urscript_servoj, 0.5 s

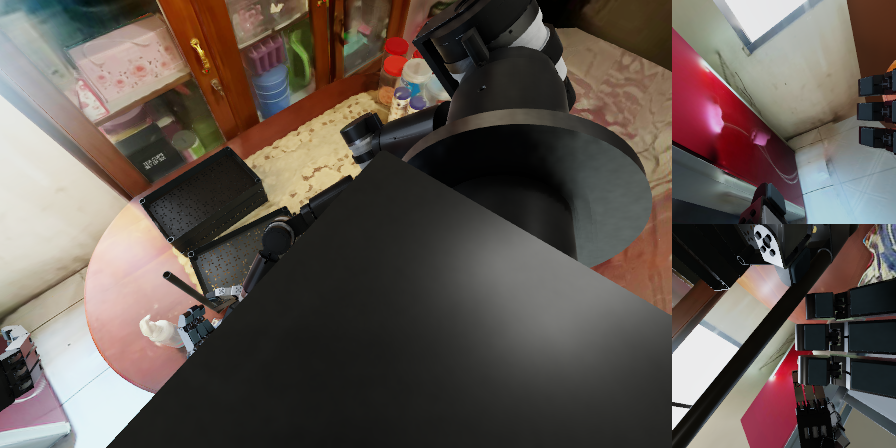R joints 129 -70 -165 -57 98 31 -166, 405 5 99, 100 10 0, 10 -100 -1, 12, tips -110 -71 127, -96 -95 122, -65 -103 118, -43 -121 111. L joints -97 -65 -132 77 -52 -100 -17, 606 419 183, 78 54 -33, 52 -84 -14, 114, tips -111 42 144, -162 175 129, -136 197 129, -109 215 122. Torso joints 115. Base. Head -52 62. Camera 19 -49 910, 29 -37 -88, -79 -62 0
servoj([2.2493, -1.2219, -2.8838, -0.9977, 1.7168, 0.5438, -2.8966]) # right
rq_move(229) # right
set_thumb([-0.110, -0.071, 0.127]) # right
set_index([-0.096, -0.095, 0.122]) # right
set_middle([-0.065, -0.103, 0.118]) # right
set_ring([-0.043, -0.121, 0.111]) # right
servoj([-1.6945, -1.1338, -2.2954, 1.3426, -0.9087, -1.7395, -0.3006]) # left
rq_move(0) # left
set_thumb([-0.111, 0.042, 0.144]) # left
set_index([-0.162, 0.175, 0.129]) # left
set_middle([-0.136, 0.197, 0.129]) # left
set_ring([-0.109, 0.215, 0.122]) # left
set_torso([0.115])
set_base([0.000, 0.000, 0.0000])
set_head([-0.9118, 1.0818])

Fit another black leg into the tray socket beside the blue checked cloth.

servoj([2.2497, -1.2228, -2.8854, -0.9944, 1.7180, 0.5417, -2.8846]) # right
rq_move(208) # right
set_thumb([-0.111, -0.070, 0.127]) # right
set_index([-0.098, -0.098, 0.127]) # right
set_middle([-0.071, -0.112, 0.124]) # right
set_ring([-0.049, -0.130, 0.117]) # right
servoj([-1.6945, -1.1338, -2.2958, 1.3455, -0.9087, -1.7422, -0.3025]) # left
set_thumb([-0.112, 0.041, 0.144]) # left
set_base([0.000, 0.000, 0.0004])
set_head([-0.9095, 1.0817])
